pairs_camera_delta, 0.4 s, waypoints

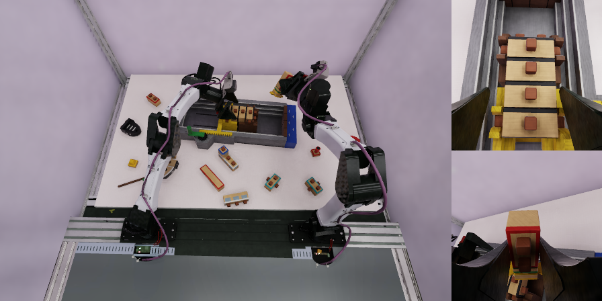R 227 -260 919, -24 -81 53, 85 9 52, 31. L 42 -180 1045, 92 26 29, -9 87 -49, 87. Camera 935, -2 -48 -88

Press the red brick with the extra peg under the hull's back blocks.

R: rotation rx=+0.0 ry=+0.0 rz=+0.0 grip=-31 | L: position x=+13 y=+3 z=-9 rotation rx=+0.2 ry=+3.1 rz=+0.3 grip=+1
